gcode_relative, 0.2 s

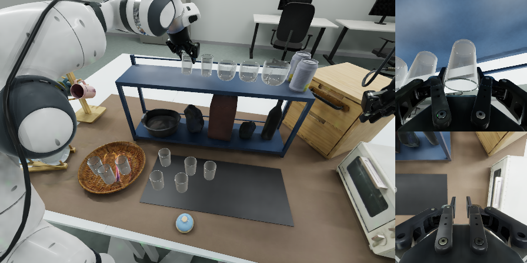R 438 -373 404, 26 2 -97, 5 -100 0, 22. L 709 208 414, 48 -14 -86, 28 96 0, 52. Camera -36 26 700, 72 13 -68, 19 -98 2

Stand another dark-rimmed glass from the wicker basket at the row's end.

T1 G91 G1 X0.0 Y0.0 Z0.0 A0.0 B0.0 C0.0 S21.7
T2 G91 G1 X1.3 Y0.0 Z1.2 A-0.1 B-0.3 C0.1 S65.1
